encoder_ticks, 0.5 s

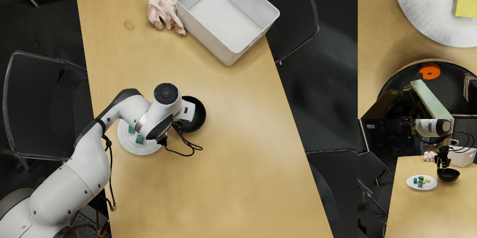R joints -5 40 -4 -76 1 117 17, 733 -102 100, 1 -2 -100, 43 90 -1, 49. Camera 569 -243 1078, 18 12 -98, 54 -84 0
1991,2503,2007,1186,2055,3381,2237,49

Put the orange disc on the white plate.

1967,2581,2016,1315,2064,3319,2191,48
